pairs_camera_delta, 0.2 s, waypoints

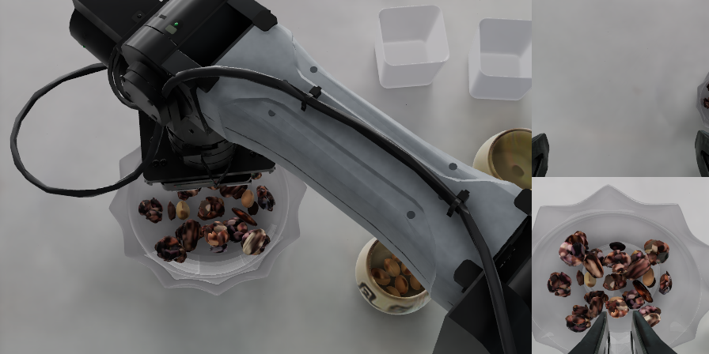R -49 -6 716, -3 30 95, 99 -10 6, 17. L -315 -51 510, 0 -15 99, 100 0 1, 98. Camera 772, 0 -32 -95

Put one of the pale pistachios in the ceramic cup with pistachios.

R: position x=-26 y=+14 z=+13 rotation rx=-1.7 ry=+1.9 rz=-0.3 grip=-1
